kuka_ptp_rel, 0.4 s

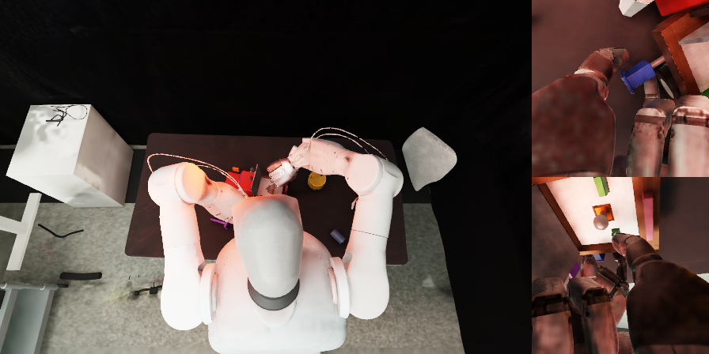R joints 114 -15 -56 77 -112 -54 39, 409 -35 137, 9 24 -97, 25 -95 -21, 29, tips -53 -74 197, -50 -112 198, -28 -77 96, -8 -81 90, 9 -89 81. L joints 121 -7 -67 113 -132 -4 -17, 341 46 45, 53 17 -83, 4 -98 -18, 29, tips -52 75 195, -51 112 195, -29 79 95, -10 81 92, 9 88 82. Camera -14 21 1248, 38 -2 -92, -5 -100 0

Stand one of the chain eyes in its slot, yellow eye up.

R: PTP_REL {A1 -2.80, A2 -6.72, A3 0.84, A4 4.47, A5 14.78, A6 8.80, A7 -7.17}
R: GRIP(30.8)
L: PTP_REL {A1 4.06, A2 -1.23, A3 0.67, A4 2.75, A5 0.85, A6 -0.59, A7 1.66}
L: GRIP(33.1)
L: SET_thumb({thumb_x -0.5, thumb_y -0.9, thumb_z 0.3})
